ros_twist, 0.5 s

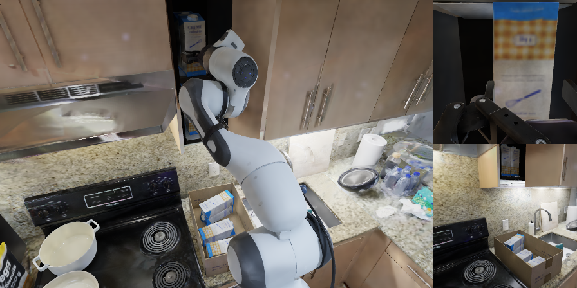R 615 61 980, 98 20 -9, -20 98 0, 79. Camera -253 157 1198, 81 -15 -57, -18 -98 -1

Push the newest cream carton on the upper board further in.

twist: {linear: {x: 0.025, y: -0.004, z: -0.022}, angular: {x: 0.00, y: 0.01, z: -0.01}}
gripper: {position: 0.026}
